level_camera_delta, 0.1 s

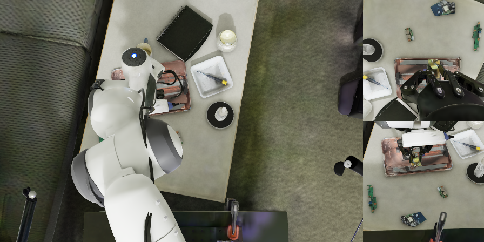R -123 1399 266, 3 98 -22, -99 0 -11, 35. Camera 1470, 0 99 15, 100 0 0

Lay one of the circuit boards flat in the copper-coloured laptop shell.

R477507525498509500465
